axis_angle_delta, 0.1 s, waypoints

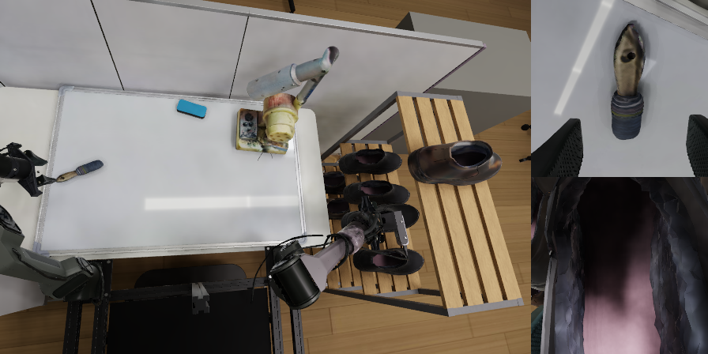R 89 -566 227, 11 -62 -78, -99 -8 -7, 75. L 310 424 105, 18 -33 -92, 89 45 1, 55. Camera 2 7 1057, 27 -25 -93, -9 -97 24

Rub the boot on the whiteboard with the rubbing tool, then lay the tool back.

right position: -1.0 -5.1 -3.9; rotation: 0.39 0.65 -0.65 3.7; gripper: 3.5
left position: -0.1 0.0 0.0; rotation: -0.03 -0.06 -1.00 0.6; gripper: 5.5
